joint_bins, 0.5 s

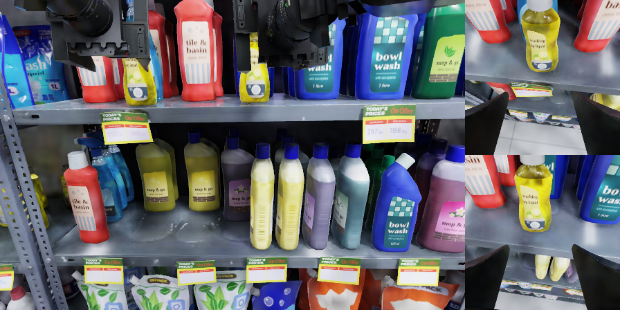R joints 59 84 83 -10 51 6, 321 -43 82, 99 13 -11, 13 -99 3, 86. L joints -42 65 81 -38 -47 -15, 300 221 90, 96 13 -25, 13 -99 -1, 87. Camera -143 5 76, 94 5 -33, 4 -100 -2

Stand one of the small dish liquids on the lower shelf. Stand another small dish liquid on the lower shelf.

113 153 151 132 119 125 255 152 150 135 148 144 136 255
